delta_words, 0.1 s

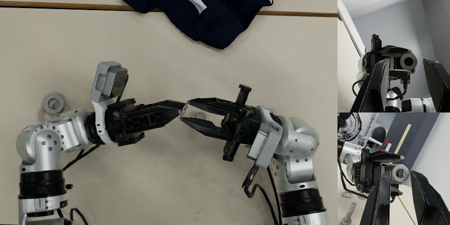R 31 518 68, -91 -37 16, 32 -41 85, 18. L 9 523 71, 92 -35 16, -30 -91 -30, 35. Camera 683, 0 99 13, 100 0 0

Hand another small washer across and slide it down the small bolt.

R right 0 close 18 L right 2 up 3 near 2 cw 1 tipright 1 open 1
